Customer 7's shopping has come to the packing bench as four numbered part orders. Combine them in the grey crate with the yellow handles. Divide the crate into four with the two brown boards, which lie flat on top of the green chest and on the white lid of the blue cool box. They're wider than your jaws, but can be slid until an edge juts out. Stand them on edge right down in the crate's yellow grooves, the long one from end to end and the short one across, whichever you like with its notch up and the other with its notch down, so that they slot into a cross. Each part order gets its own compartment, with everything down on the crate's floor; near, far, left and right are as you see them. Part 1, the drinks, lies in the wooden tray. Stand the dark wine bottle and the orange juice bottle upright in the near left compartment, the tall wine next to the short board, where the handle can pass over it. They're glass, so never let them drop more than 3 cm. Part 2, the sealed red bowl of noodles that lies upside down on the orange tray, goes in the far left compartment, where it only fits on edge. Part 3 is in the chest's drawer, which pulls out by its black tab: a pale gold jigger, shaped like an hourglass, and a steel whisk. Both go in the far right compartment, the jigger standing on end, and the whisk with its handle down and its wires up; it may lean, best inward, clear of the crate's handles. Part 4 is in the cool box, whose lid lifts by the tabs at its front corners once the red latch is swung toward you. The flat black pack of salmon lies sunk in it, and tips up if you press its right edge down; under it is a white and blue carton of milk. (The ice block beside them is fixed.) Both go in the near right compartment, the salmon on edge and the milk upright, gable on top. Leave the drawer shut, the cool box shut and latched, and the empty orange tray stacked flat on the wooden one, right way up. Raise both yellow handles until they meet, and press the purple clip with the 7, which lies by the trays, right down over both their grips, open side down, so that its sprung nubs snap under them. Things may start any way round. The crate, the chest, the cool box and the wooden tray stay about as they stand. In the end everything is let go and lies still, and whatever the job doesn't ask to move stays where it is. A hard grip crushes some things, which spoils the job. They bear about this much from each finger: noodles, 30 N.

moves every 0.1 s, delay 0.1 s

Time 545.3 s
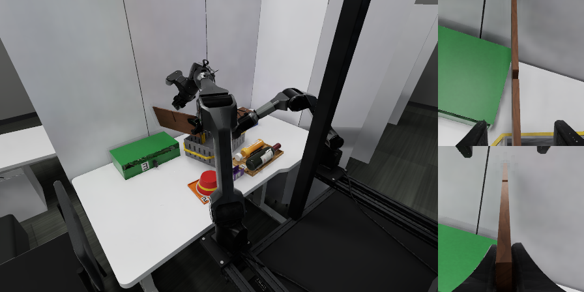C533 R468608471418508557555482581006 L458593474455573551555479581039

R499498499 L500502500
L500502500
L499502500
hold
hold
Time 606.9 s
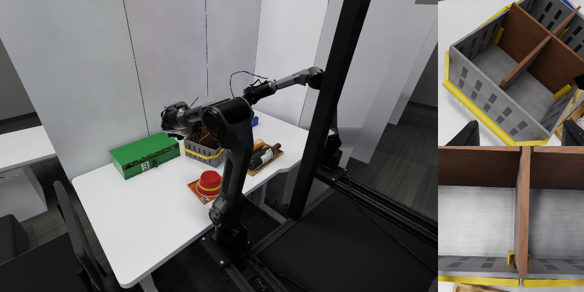C533 R511630483459589522549501587099 L475609442515561578593465509049

R488481456500485502500 L480506467492484506500
R488485456500485502500 L480505467493484507500
R489489454499485501500 L480504467494484507500
R489492454499485501500 L479504467494483508500
R490495454499485500500 L480503467495483508500
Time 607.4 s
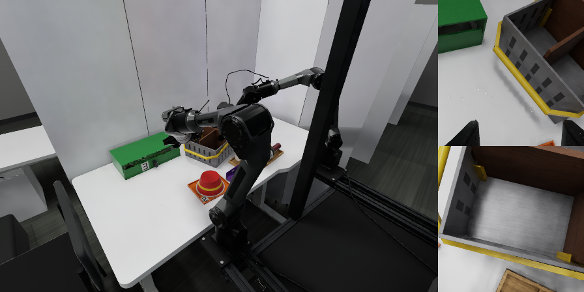C533 R506625466453587514531502595099 L469610429496569573592474530049

R492500453500485499500 L480502468496483508500
R493502453500485499500 L480501467497483508500
R494503453500485498500 L480500468497483509500
R495504453500485499500 L481499468498483509500
R496504453499485499500 L481497468499483510500
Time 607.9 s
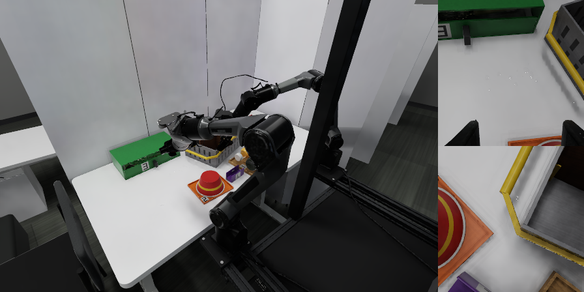C533 R503626448452587504510500599099 L464611416475571566585483550049

R498505453499485499500 L482497469499484510500
R498504453499485499500 L482495469500484510500
R499504452500485500500 L483494469501484511500
R500503452500485500500 L484493470501484511500
R499501466499489500500 L484492466502483513500
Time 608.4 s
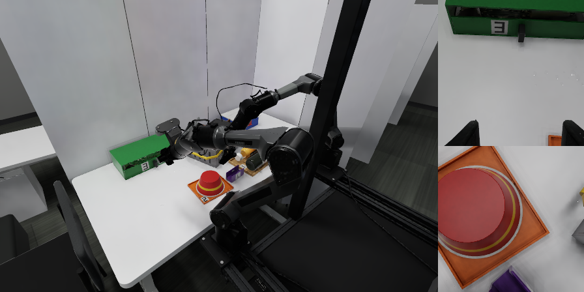C533 R503631429454589495487499599099 L460610403453567557572493569049

R499498481499494500500 L484490464503481514500
R498496491 L487491473503486512500
R498495496 L488490476504487512500
R499495497 L489490477504489512500
R500496497 L490491477504488511500
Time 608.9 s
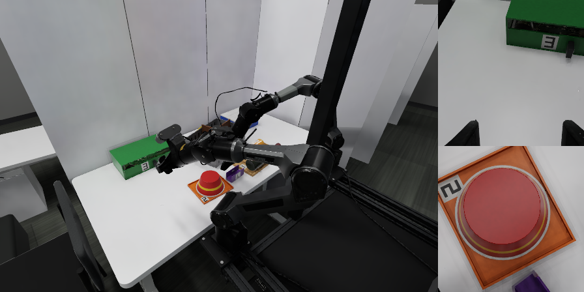C533 R503631424454589492483500598099 L457608392435559549560499580049

R500497498 L492491484503492509500
R501498499 L493490487503493509500
L494490488502494509500
L494491489503494509500
L494491490502494509500
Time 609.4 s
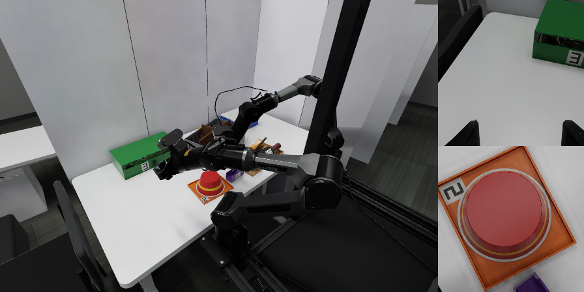C533 R503630424454588492482500598099 L456607385426551544551500586049

L494491490502495508500
L495490490502495508500
L495490491502495508500
L495491494502497507500
L495492497501498505500
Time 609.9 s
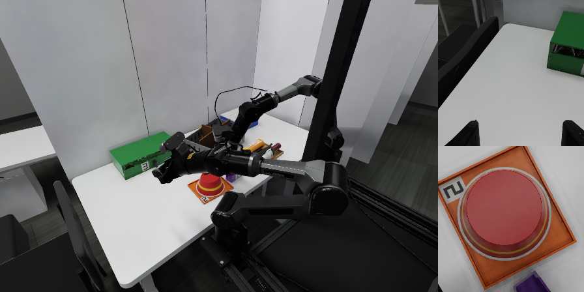C533 R503630424454589492482500598099 L456606381420545540545501589049

L496493499501499504500
L496493499501499504500
L496493499500499504500
L496493499500499504500
L497494500500500503500
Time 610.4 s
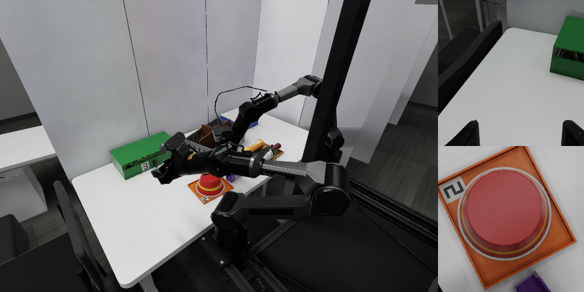C533 R503630424454589492482500598099 L456605381419543539544501590049

L498496500
L499498501
hold
hold
hold
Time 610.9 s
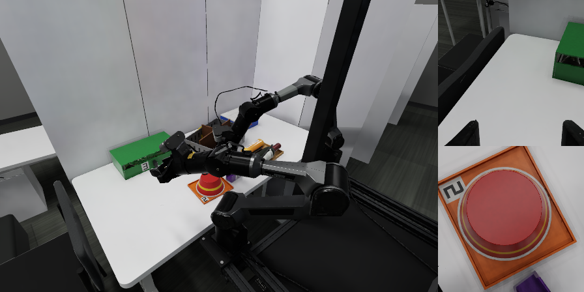C533 R503630424454589492482500598099 L455604381418541539544502590049

hold
R492513499
R485526498
R485525498
R482528498499501502500
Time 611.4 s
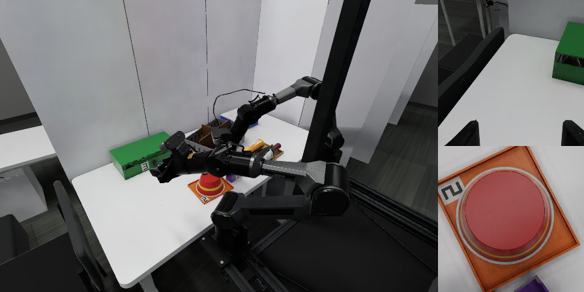C533 R501634423455589492482500598099 L455604381418541539544503590049

R481526498
R480525499
R483523500
R485519500
R487515500
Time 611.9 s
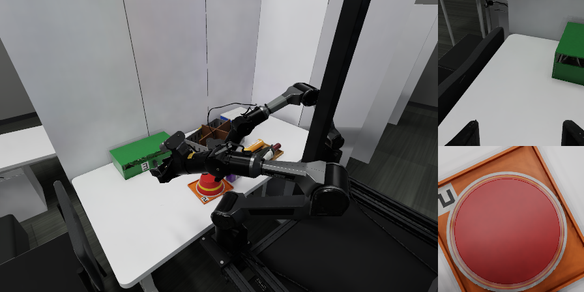C533 R496645422455589491482501598099 L455604381418541539544502590049

R489510500
R490509500
R490509501
R490509501
R491509501
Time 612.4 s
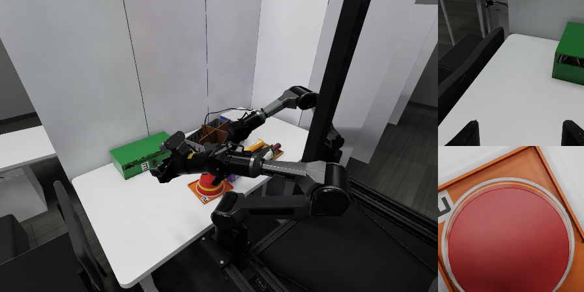C533 R494649422455589491482501598099 L455604381418541539544502590049

R491510501
R492508501
R493505502
R495503502
R495501502
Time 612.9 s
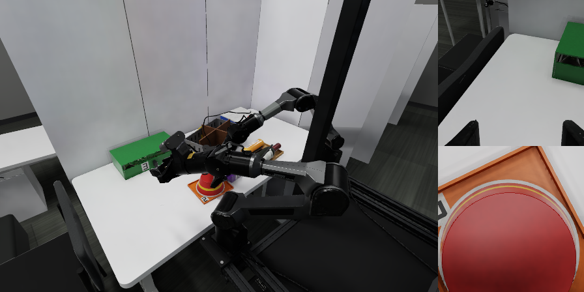C533 R493651421455589491482501598099 L455604381418541539544502590049

R495501502
R495501502
R496501502
R498501501
hold
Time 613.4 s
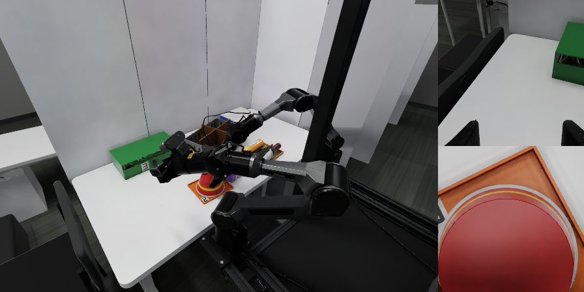C533 R492651422454588491482501598099 L455604381418541539544502590049

hold
hold
hold
R500501500501499500495 L500500500500500500530
R500501500500500500495 L500500500500500500530
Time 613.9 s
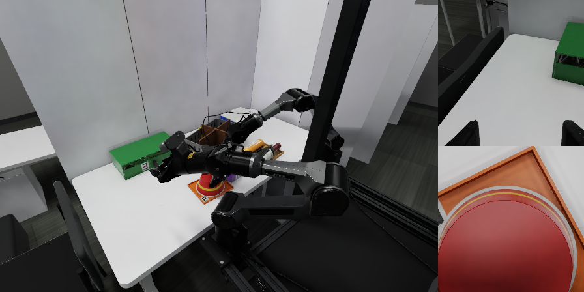C533 R492651422454588491483501598099 L455604381418541539544502590055

R500500500500500500494 L500500500500500500518
R500500500500500500494
R500500500500500500494
R500500500500500500494
R500499500500500500494
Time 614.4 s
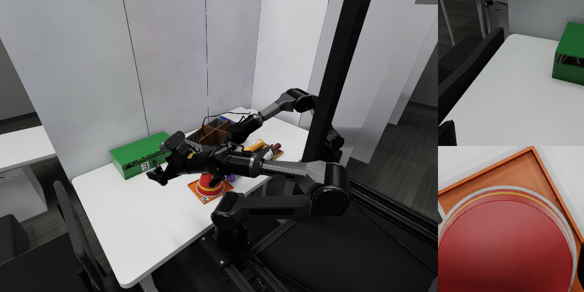C533 R492652422454588491482501598088 L455604381418541539544502590079

R500500500500500500494
R500500500500500500494
R500500500500500500495
R500500500500500500495
R500500500500500500507 L500498515500506495500
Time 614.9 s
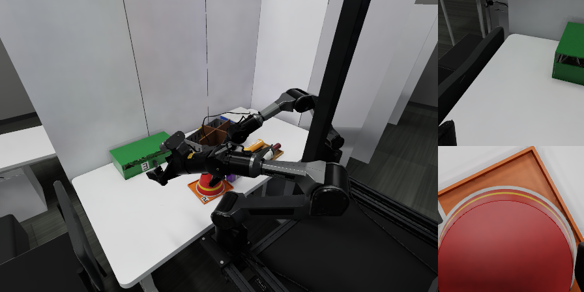C533 R492652422454588491482501598086 L455604381418541539544502590079

L500496530499512490500
L501497527499511490500
L505498532498513490500
L507498537498515488500
L507499530499513490500
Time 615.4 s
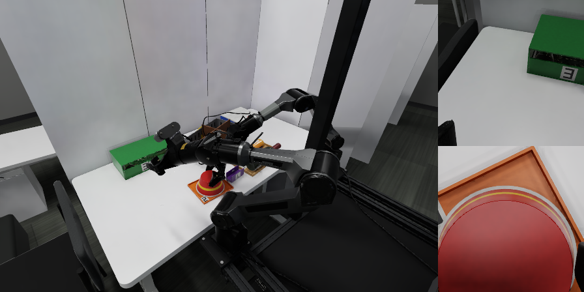C533 R492652422454588491482501598086 L454602390428550548555498584079

L508499532499514490500
L511500537499516489500
L510500533499513491500
R500485500 L511500531499513492500
R500470501 L512500529499513492500
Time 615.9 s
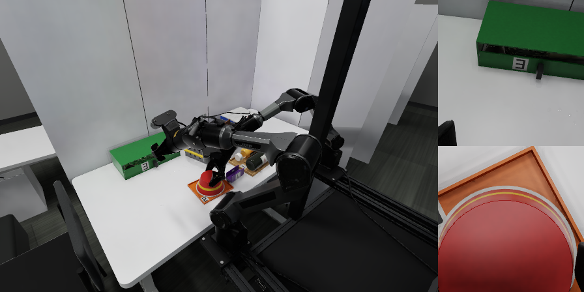C533 R492652422454588491482501598086 L456600404445558559568490573079

R499457501499500501500 L513500532499514491500
R499458501 L512500526500511493500
R495454507499501507500 L513500526500512494500
R493454513499501510500 L515500528500513493500
R491451518499502513500 L517499533500515493500
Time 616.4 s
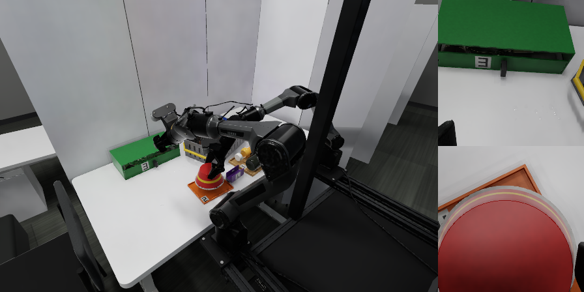C533 R491641423452587491483501599086 L458599415459563567576484562079

R492461516499501511500 L515500525500512494500
R492461518500501513500 L516500525500512494500
R492460521500501515500 L518498528501513493500
R491456525500502517500 L521498532501515493500
R492461520500501514500 L518499525501512494500
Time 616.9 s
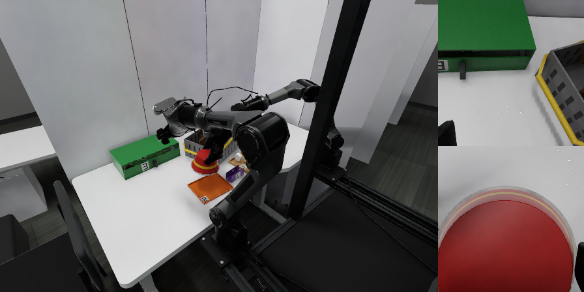C533 R488628430440580492487500599086 L462599426476565572583476550079

R493462523501501515500 L520498525501513494500
R495462526502501516500 L522498528502514494500
R496459531502502519500 L525497533502516493500
R496466523502502515500 L520498523502512495500
R497469526502502516500 L521498523502513494500
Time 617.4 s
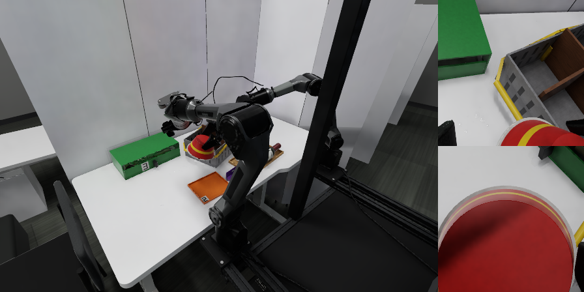C533 R485617441427568495490497599086 L467598438492564576588468535079

R500472532503502516500 L524497526502514494500
R501471537503502518500 L529496531503517493500
R504473543505503519500 L532495532504518493500
R507475543505503520500 L532495532505518493500
R509479541505503520500 L532495530505517493500
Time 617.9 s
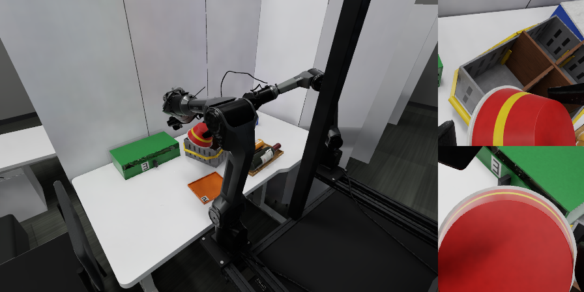C533 R486612456416554501495491599086 L474597450510561579590461519079

R514481539506502519500 L534494530505518492500
R518481538506502519500 L536493531506518492500
R518481533506501518500 L534493528506517493500
R522480530506501518500 L536493527507517493500
R524480527506501518500 L536493526507517493500
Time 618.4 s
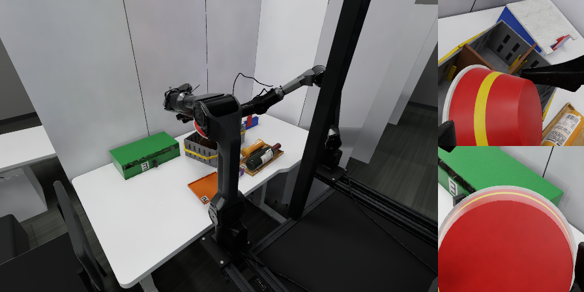C533 R492611472407536507502485599086 L483596463531553579588452498079

R525481523505500517500 L535493524507516493500
R517481514504500513500 L527494514505512495500
R515481509504500511500 L518495505503508497500
R515482507503500510500 L512495500501505499500
R516483506504500510500 L510496498501504499500
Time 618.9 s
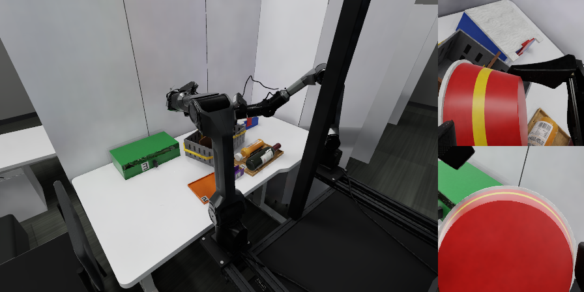C533 R500609481403522510506482598086 L490595471544545577583447484079

R515484507503500510500 L510497498500504499500
R512484505503500509500 L510498497500504499500
R510484504503500508500 L509498498500503499500
R509484503503500507500 L505498499
R509485503503500507500 L503499499
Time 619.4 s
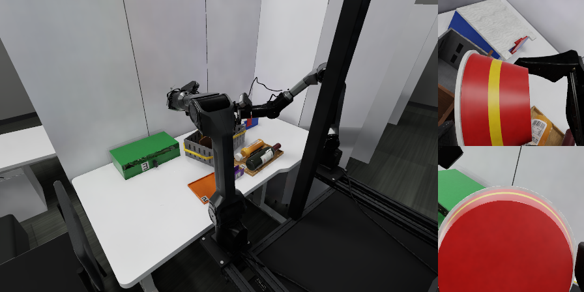C533 R505608483402516511508480598086 L493595471547545576582447481079

R510486503503500507500
R508486502503499507500
R505486501502499506500
R503486499502499505500
R502487499501500504500
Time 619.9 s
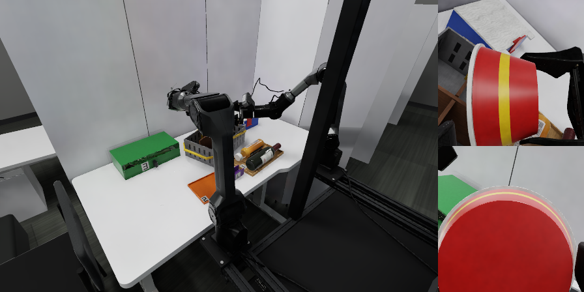C533 R507607485401512511508479597086 L493595471547545576582447481079

R502488499501500504500
R502488499501500504500
R501490499501500503500
R501494499
R500497500
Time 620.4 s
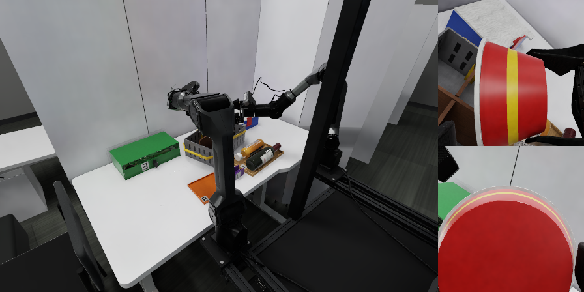C533 R507604484401509511509479597086 L493594471547545576582447480079

hold
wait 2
L504506511
L508512521
L509514526
L503512522
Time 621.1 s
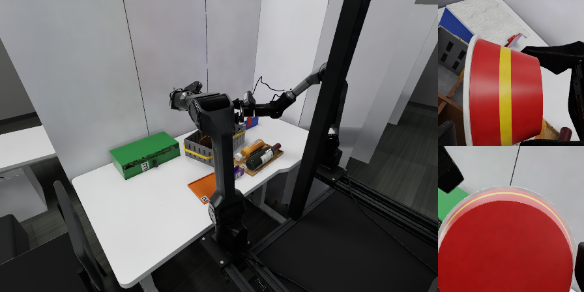C533 R507604484401508511509478597086 L496596473549545575581446479079

L501509519
L502508517501498500500
L503508517
L502507515
L501506514
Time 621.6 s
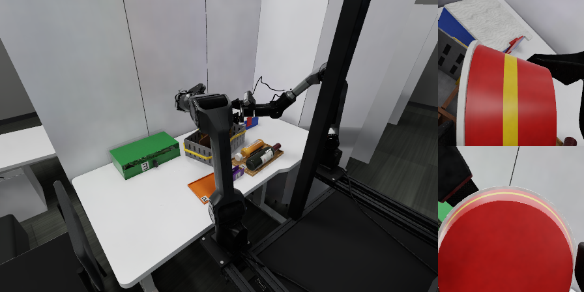C533 R507604484401508511509478597086 L499600479548545575581445480079

L500505513
L500506512
L500506512
L499505511
L498504509
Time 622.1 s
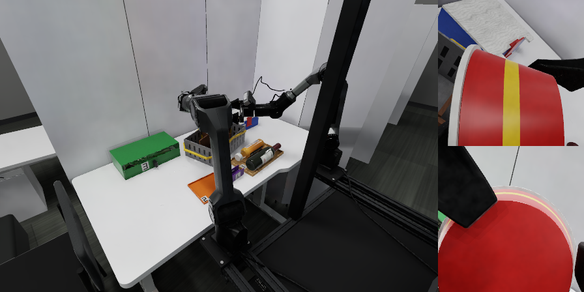C533 R507604484401508511509478597086 L501602483548545575581445480079

L497503507
L496502506
L496502505
L496502505
L497502504
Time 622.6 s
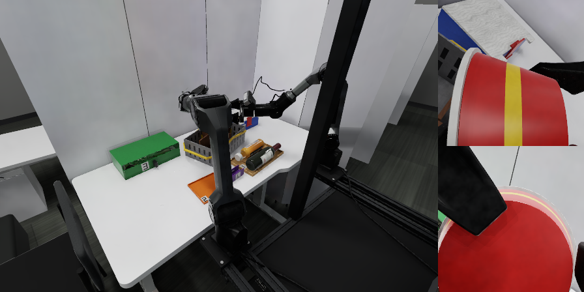C533 R507604484401508511509478597086 L501602483548544576581445480079

L498501502
hold
hold
L500500500500500500495
L500500500500500500495
